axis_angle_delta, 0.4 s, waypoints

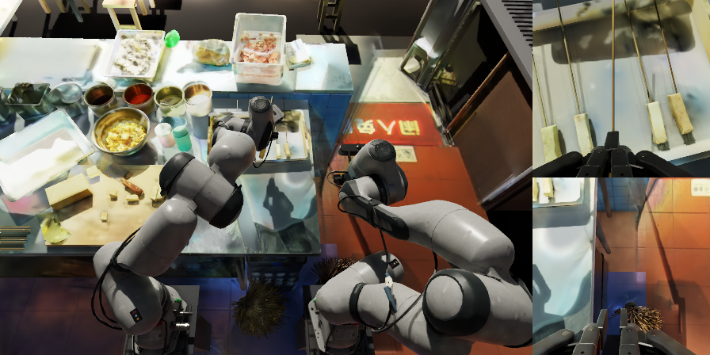R 392 -357 219, 25 0 -97, 0 -100 0, 17. L 671 -55 108, 30 -6 -95, -16 -99 1, 2. Camera -184 -33 1255, 50 -2 -86, 0 -100 3

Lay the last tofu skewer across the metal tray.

right position: 0.0 0.0 0.0; rotation: 0.06 0.68 0.73 0.3; gripper: 1.7
left position: 4.9 -0.5 -3.5; rotation: 0.03 -0.08 1.00 11.9; gripper: 0.2
